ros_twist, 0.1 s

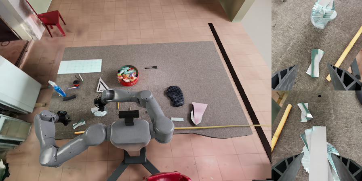R 317 312 138, -9 56 -82, 99 16 0, 50. L 213 534 181, 28 -32 -90, -77 -63 -1, 50. Camera -194 -40 1360, 49 0 -87, -5 -100 -2

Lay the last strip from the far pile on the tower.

right_twist: {linear: {x: -0.002, y: -0.007, z: 0.054}, angular: {x: 0.00, y: 0.00, z: 0.00}}
right_gripper: {position: 0.050}
left_twist: {linear: {x: 0.000, y: 0.000, z: 0.000}, angular: {x: 0.00, y: 0.00, z: 0.00}}
left_gripper: {position: 0.050}
